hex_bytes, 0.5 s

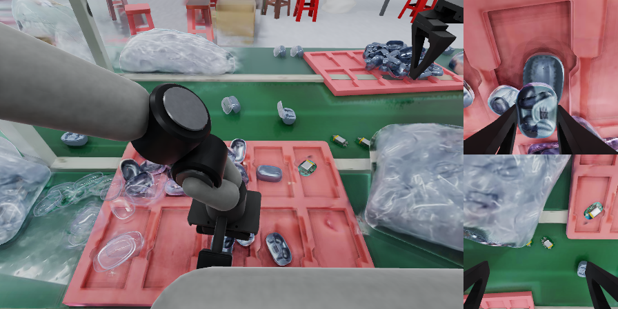R 335 165 342, 1 100 0, -100 1 1, 89. L -9 386 186, -1 100 6, -99 -2 15, 35. Base. Camera 455, 0 72 70, 100 0 0

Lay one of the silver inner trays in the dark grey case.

80080080080080080002A7F881680B8057FA7FDA9B800800800
